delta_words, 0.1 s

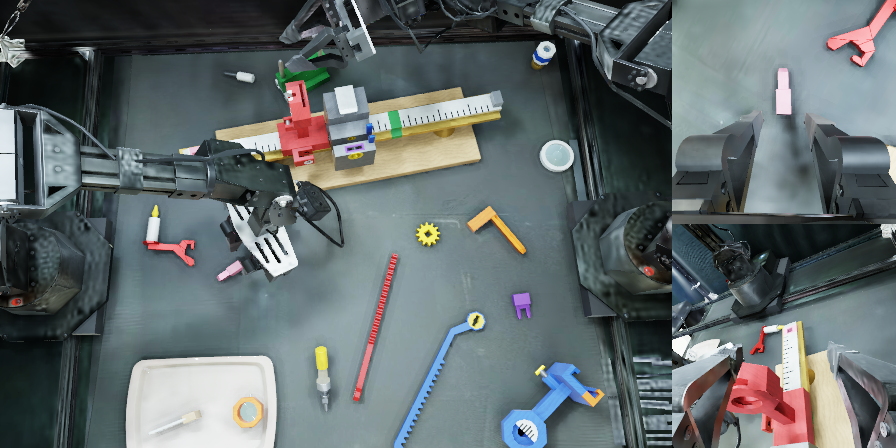R -64 662 435, -92 25 -31, -17 46 87, 65. L -151 844 182, -33 92 -22, -53 1 84, 33. Camera 885, 0 96 27, 100 0 0

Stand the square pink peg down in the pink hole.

R right 0 tipaway 0 L left 5 down 12 near 3 cw 1 tipleft 1 open 1
